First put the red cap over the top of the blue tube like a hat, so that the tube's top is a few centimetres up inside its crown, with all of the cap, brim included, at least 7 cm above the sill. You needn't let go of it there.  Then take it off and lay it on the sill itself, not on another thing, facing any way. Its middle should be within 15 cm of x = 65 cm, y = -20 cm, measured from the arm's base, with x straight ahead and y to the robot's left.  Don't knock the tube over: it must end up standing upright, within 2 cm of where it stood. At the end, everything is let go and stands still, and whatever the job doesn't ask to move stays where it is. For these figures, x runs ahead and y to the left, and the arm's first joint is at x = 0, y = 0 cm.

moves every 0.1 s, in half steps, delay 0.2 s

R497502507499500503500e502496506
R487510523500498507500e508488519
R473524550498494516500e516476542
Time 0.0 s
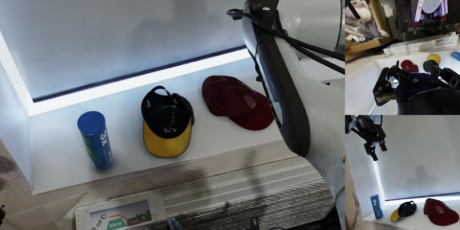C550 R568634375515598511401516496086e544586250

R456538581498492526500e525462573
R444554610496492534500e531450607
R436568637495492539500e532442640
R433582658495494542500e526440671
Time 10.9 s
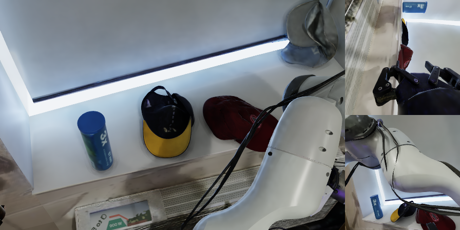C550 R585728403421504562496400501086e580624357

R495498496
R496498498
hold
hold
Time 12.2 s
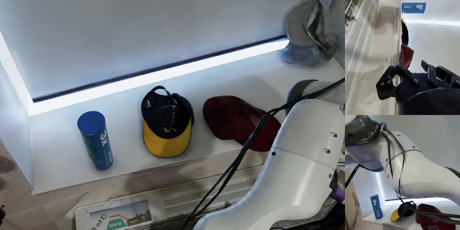C550 R584732405420501560499400501065e583628358

R492536532504504507494
R487526531504504507492
R487520528506504506492
R486516526506506506492
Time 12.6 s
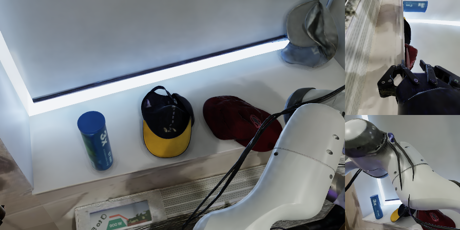C550 R582738409420497559502400499056e584635359

R488514522503506505500
R494514516503506505500
R496514515502506503500
R496514515502506503500
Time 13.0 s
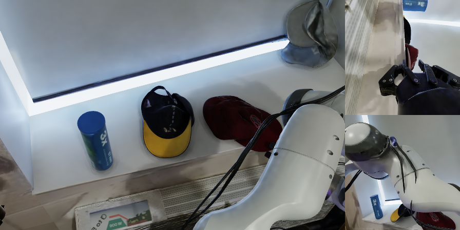C550 R579738412419495559505400497048e584637360

R492514517503506505500
R491514518503506505500
R493516514502506503460
R498516511502506503460
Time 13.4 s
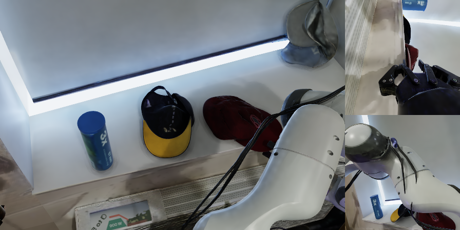C550 R578738414420493559506400496048e584637360

R503514508501506502460
R504514507501506502464
R506514506501504502473
R506514506501504502482
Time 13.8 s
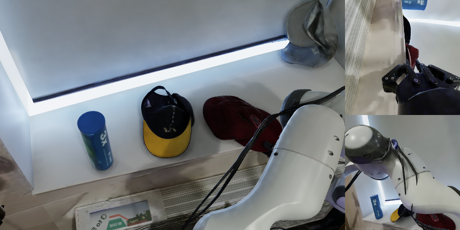C550 R576739414420492559507400495022e583638360

R502512503501504502490
R503514501500502500493
R503512501499502498493
R503510501498502497493
